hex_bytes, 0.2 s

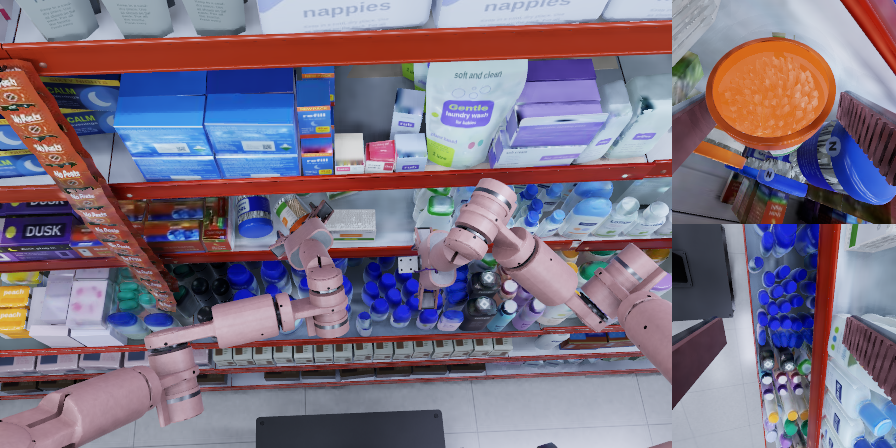R 149 1091 389, -8 97 22, -3 -22 97, 81. L -86 1158 527, -20 74 65, -76 30 -58, 81. Camera 1188, 0 91 41, 100 0 0

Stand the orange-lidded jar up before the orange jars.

80080080080080080001080B8058547FF8028080B1
